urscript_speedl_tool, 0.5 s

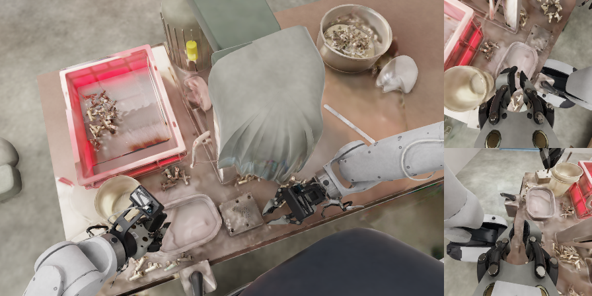R 112 767 136, -82 39 -41, -45 1 90, 18. L -137 761 120, 51 72 47, 74 -9 -66, 4. Camera 937, 0 92 38, 100 0 0

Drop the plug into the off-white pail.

speedl(in_tool([0.001, 0.000, 0.002, 0.00, 0.00, 0.00]), a=5) # right
rq_move(215) # right
speedl(in_tool([-0.060, -0.228, -0.014, 0.45, -0.65, -0.48]), a=5) # left
rq_move(255) # left
